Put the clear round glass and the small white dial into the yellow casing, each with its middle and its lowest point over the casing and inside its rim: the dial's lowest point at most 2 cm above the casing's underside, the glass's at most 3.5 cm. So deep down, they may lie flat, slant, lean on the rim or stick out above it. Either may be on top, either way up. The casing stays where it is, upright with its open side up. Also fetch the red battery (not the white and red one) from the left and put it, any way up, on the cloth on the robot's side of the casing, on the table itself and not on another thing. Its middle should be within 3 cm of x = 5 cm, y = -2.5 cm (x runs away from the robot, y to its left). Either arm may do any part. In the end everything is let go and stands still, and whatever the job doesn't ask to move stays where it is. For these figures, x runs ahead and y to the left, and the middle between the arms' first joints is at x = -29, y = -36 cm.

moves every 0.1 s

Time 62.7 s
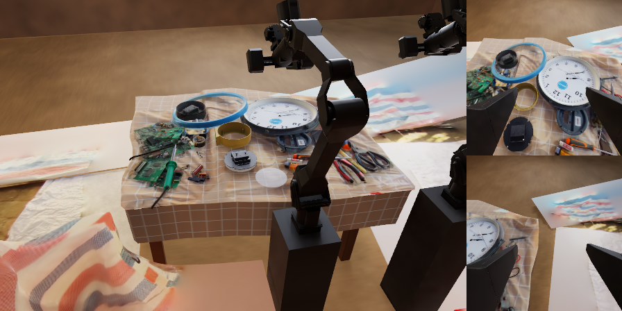C536 R645597517487562578598498518086 L531598495484563576598501519087

L500503500499501501500
L500510498496503503500
L498521496492505505500
L497530493488508508500
L497539490484510510500
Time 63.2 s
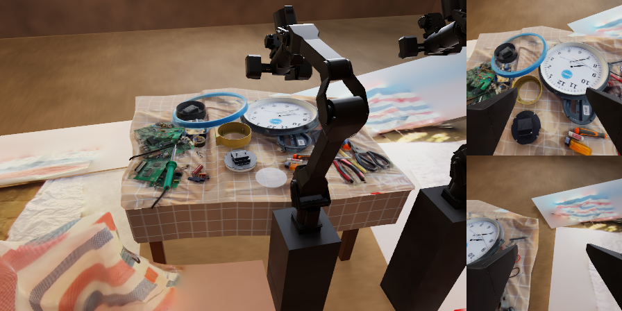C536 R645597517487562578598498518086 L530608493485571569599512510087

L497545487482513511500
L497549483480516511500
L497552478478518510500
L498552474477520509500
L500551470477522508500
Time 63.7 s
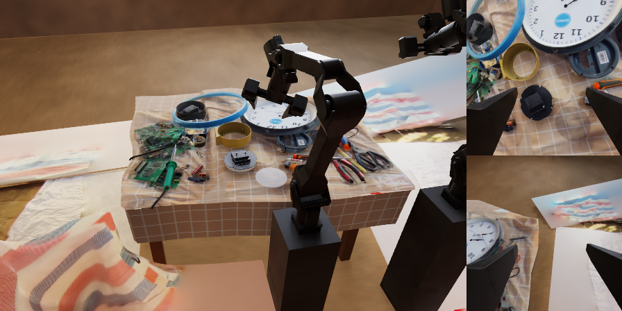C536 R645597517487562578598498518086 L528632482488589544593526473087

L502549466477523506500
L503546465478523504500
L504541465479523502500
L505536465481521500500
L506530466483520498500
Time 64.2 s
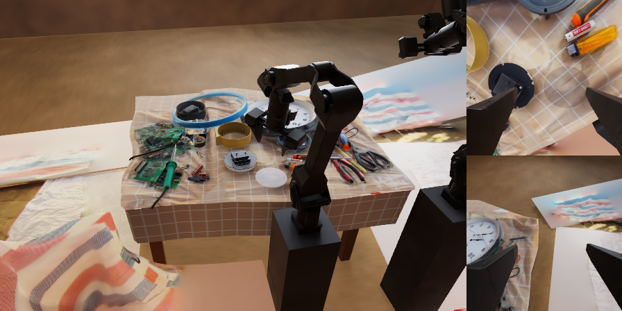C536 R645597517487562578598498518086 L530651465495599516575514436087

L506525470486518497500
L505519475488514497500
L504513481491510498500
L503508489495506499500
L501503496498503499500
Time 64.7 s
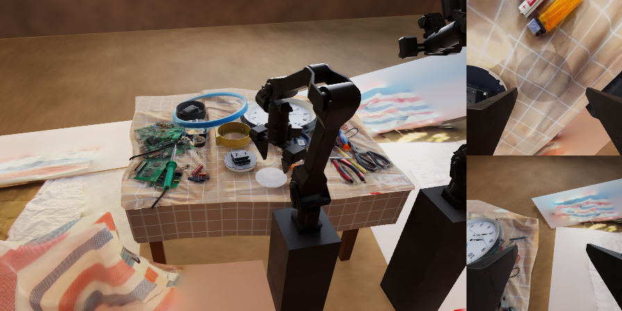C536 R645597517487562578598498518086 L532660454501600498559498419087

hold
hold
hold
hold
L501502501500500500460
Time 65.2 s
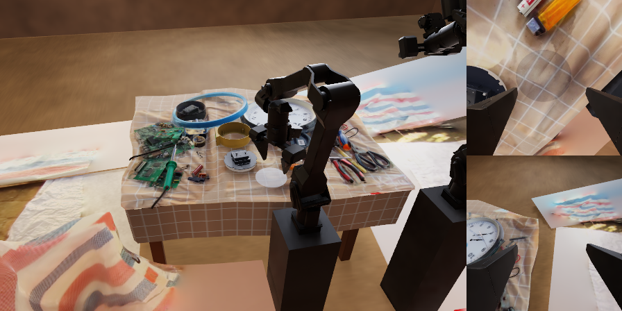C536 R645597517487562578598498518086 L532660454501600498559497419079

L500503501500500500460
L500504501500500500460
L499504502500500500475
L500505502
L499504502
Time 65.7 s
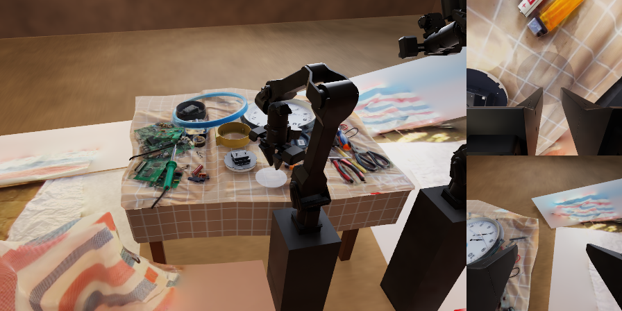C536 R645597517487562578598498518086 L532661455501600498558498419022

L499504502
L500504502
L500504501
L500503501
L500504502
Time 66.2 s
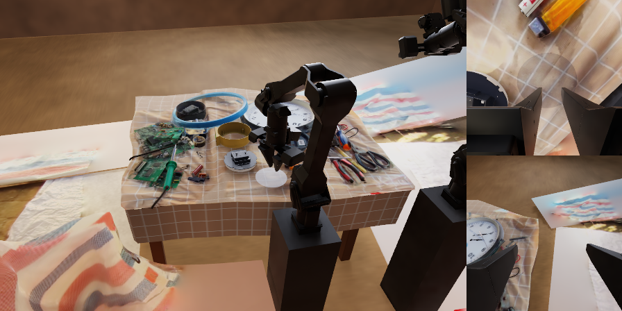C536 R645597517487562578598498518086 L531663456501600498558497419024

L500504503
L500505502
L500504501
L499504502
L499504502
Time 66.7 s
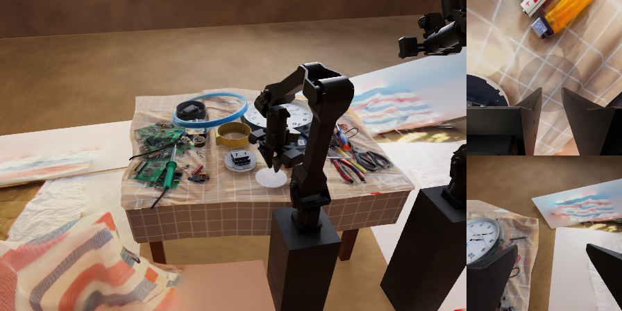C536 R645597517487562578598498518086 L531665457501600498558497419024

L499505502
L500503501
L500503501
L500504502
L500505502
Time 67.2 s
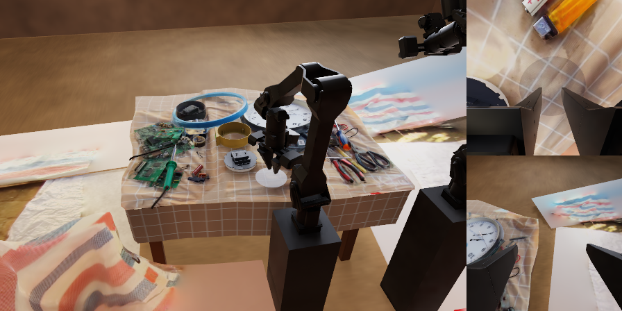C536 R645597517487562578598498518086 L531667457501600498558497419024

L500504502
L500504501
L499504501
L499505501
L500503501
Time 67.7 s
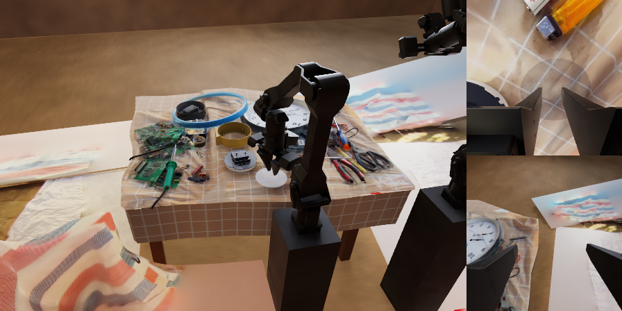C536 R645597517487562578598498518086 L531669458501600498558497419024

L500503500
L500503501
L500504500
L500503500
L500504500
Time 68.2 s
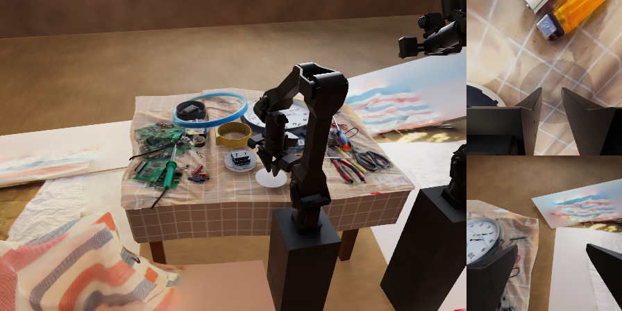C536 R645597517487562578598498518086 L531671458501600498558497419024

L500504500
L500504500
L500500500
L500500500
hold
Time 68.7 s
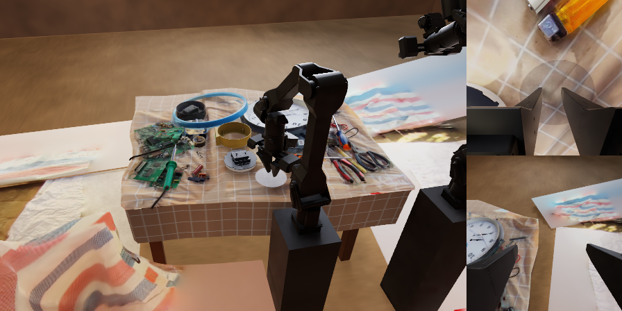C536 R645597517487562578598498518086 L531671459501600498558498419024

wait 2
L498501498
L495501496
L492502493
L489502491
L488502490
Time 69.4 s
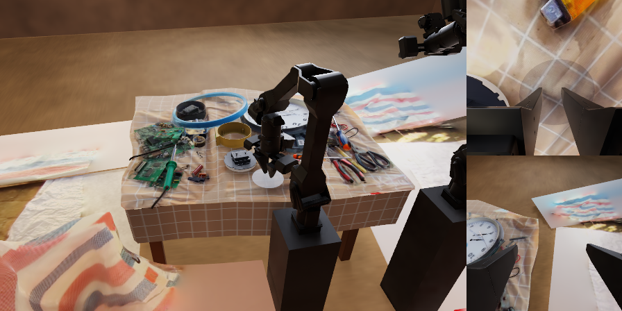C536 R645597517487562578598498518086 L527671457502600499558498419024

L488503489
L488503490
L488503490
L488503489
L488502488
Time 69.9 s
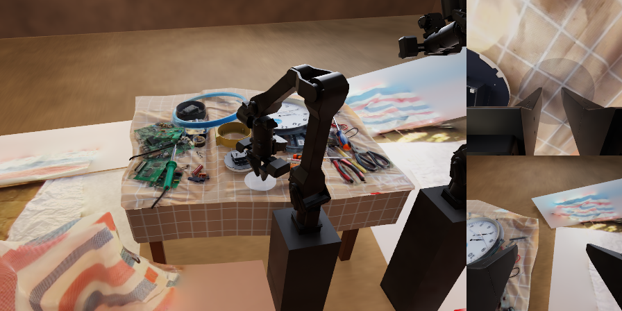C536 R645597517487562578598498518086 L522671454502600500559499419024

L488501488
L487502486
L484502486
L481500483
L483501484
